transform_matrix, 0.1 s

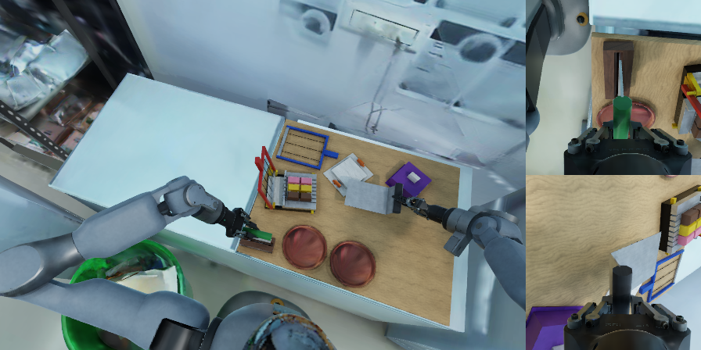R 568 -264 141, 40 63 -67, -5 74 67, 24. L 298 145 150, 6 -64 -77, 100 8 1, 22. Camera 104 57 1068, 39 14 -91, 33 -95 0
right matrix: -0.917 -0.052 0.396 0.568 0.231 0.741 0.631 -0.264 -0.326 0.670 -0.667 0.141; gripper: 0.024
left matrix: -0.053 0.997 0.062 0.298 0.764 0.080 -0.640 0.145 -0.643 0.014 -0.766 0.150; gripper: 0.022

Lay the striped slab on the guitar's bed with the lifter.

right matrix: -0.917 -0.051 0.396 0.568 0.231 0.741 0.631 -0.264 -0.326 0.670 -0.667 0.141; gripper: 0.000
left matrix: -0.051 0.997 0.060 0.296 0.764 0.078 -0.641 0.144 -0.644 0.013 -0.765 0.135; gripper: 0.000
